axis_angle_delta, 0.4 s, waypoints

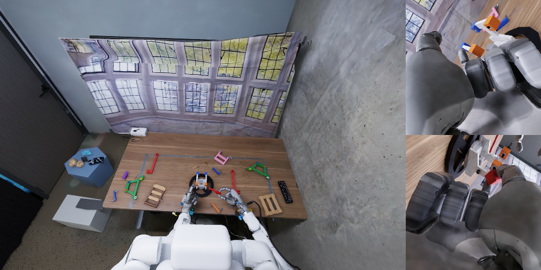R 384 -113 126, 13 96 -25, -94 20 28, 13, tips -48 -157 229, -47 -177 229, -23 -147 130, -4 -151 127, 16 -156 123. L 421 59 166, 75 -59 31, 39 0 -92, 38, tips -69 143 224, -70 191 224, -30 149 127, -9 149 125, 11 154 120. Camera -87 5 1293, 65 0 -76, 2 -100 1

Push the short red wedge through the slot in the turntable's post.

right gripper: 0.0; thumb: 0.0 0.0 0.0; index: 0.0 0.0 0.0
left position: -0.9 0.6 -4.8; rotation: -0.53 0.81 0.26 11.3; gripper: 3.7
